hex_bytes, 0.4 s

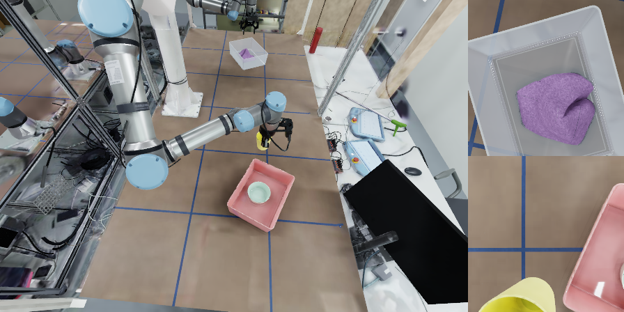R 168 780 613, 1 99 15, -8 15 -99, 4. L 146 806 1800, -1 100 0, -99 -1 -15, 88. Camera 1016, 2 82 57, 100 -3 0

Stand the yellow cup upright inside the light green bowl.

825D16810800800800FFF805800800800800800011
